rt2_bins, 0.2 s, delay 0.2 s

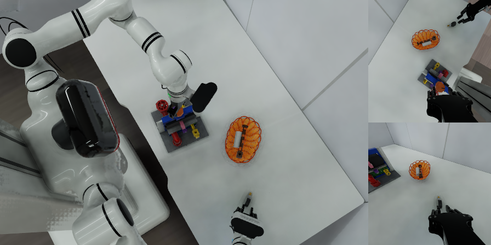R 347 -379 48, 50 41 -76, 63 -78 0, 23. L 301 17 208, 0 0 -100, -88 -47 0, 44. Camera 144 -314 1347, 13 24 -96, 87 -49 -1

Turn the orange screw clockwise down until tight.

0 128 128 128 128 128 128 148 128 127 121 127 128 122 55
